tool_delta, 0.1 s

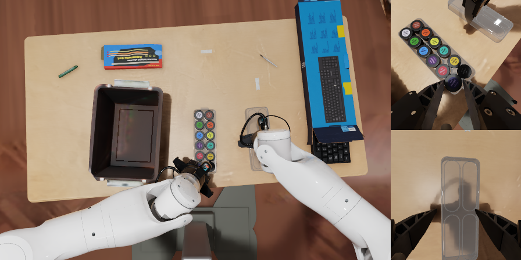R 226 850 41, 9 98 17, 99 -11 10, 82. L 25 815 -52, 26 93 26, 71 0 -70, 33. Camera 875, 1 100 9, 100 -1 0

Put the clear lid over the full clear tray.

R496491506500499500501 L494501511500499500467
